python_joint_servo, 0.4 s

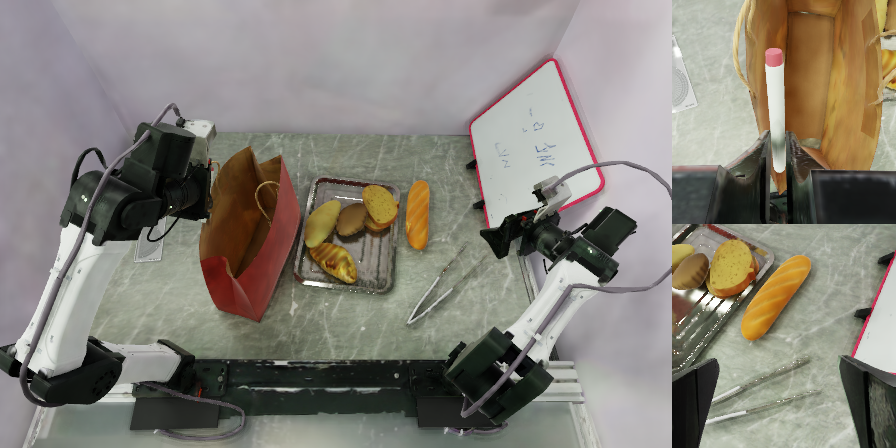R joints -46 66 62 -51 -63 -50, 268 -384 253, 83 43 -36, 45 -89 -1, 84. L joints -30 75 107 -79 -13 -12, 248 207 357, 70 -11 -70, -18 -98 -2, 9. Camera -166 -12 971, 51 -3 -86, -1 -100 3
right.servo_j([-0.811, 1.145, 1.087, -0.895, -1.102, -0.875])
right.gripper.move(0.084)
left.servo_j([-0.515, 1.309, 1.869, -1.375, -0.231, -0.208])
left.gripper.move(0.009)

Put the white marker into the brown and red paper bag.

right.gripper.move(0.085)
left.servo_j([-0.557, 1.369, 1.868, -1.398, -0.273, -0.308])
left.gripper.move(0.003)
